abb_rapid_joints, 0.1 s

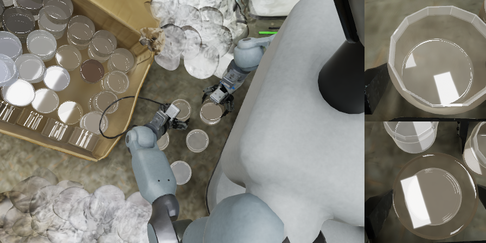R joints -102 63 21 111 -33 -13 -51, 144 -120 89, 13 48 -87, 97 -26 0, 93. L joints 47 -71 25 -64 13 -5 52, 266 -83 19, -19 -69 -70, -97 26 0, 101. Camera 135 190 1085, 10 -21 -97, -91 -41 0
T_ROB_R: MoveAbsJ [-102.3,63.0,20.6,111.3,-33.2,-13.5,-51.5], vmax, fine, tool0;
T_ROB_R: g_MoveTo 93.3;
T_ROB_L: MoveAbsJ [47.1,-70.8,24.7,-64.0,13.2,-5.4,52.2], vmax, fine, tool0;
T_ROB_L: g_MoveTo 100.7;

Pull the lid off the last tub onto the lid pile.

T_ROB_R: MoveAbsJ [-100.4,64.1,19.3,106.6,-33.7,-11.3,-49.8], vmax, fine, tool0;
T_ROB_R: g_MoveTo 81.9;
T_ROB_L: MoveAbsJ [47.2,-69.1,24.4,-67.4,12.4,-3.9,53.3], vmax, fine, tool0;
T_ROB_L: g_MoveTo 101.4;
